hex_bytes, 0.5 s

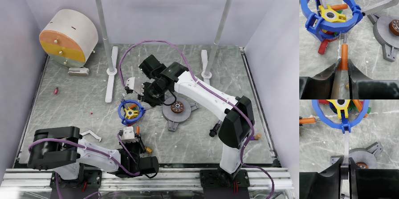R 38 793 449, -39 92 9, 5 -7 100, 9. L -21 880 341, 5 24 97, 96 -29 2, 11. Camera 954, 3 86 51, 100 -4 0

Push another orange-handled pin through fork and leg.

82283185E88B7F57DBFFF800800800800800800FFF
